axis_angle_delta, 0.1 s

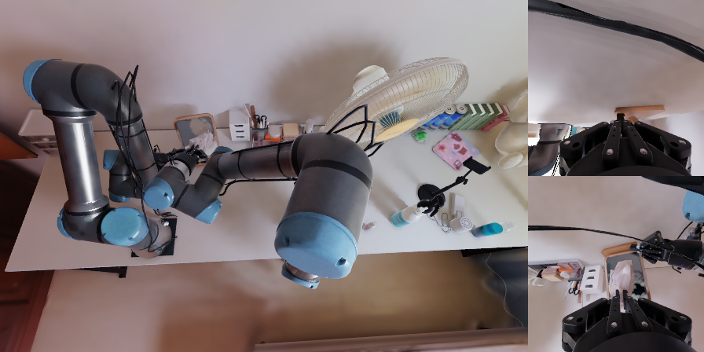R 275 112 200, 81 -11 -58, 14 99 1, 9. L 311 167 23, 19 -84 -51, 98 22 1, 0. Camera -187 -97 950, 42 -4 -91, -5 -100 2

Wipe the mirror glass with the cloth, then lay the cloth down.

right position: 3.1 3.0 -2.2; rotation: 0.15 0.04 0.99 10.1; gripper: 0.0
left gripper: 0.0
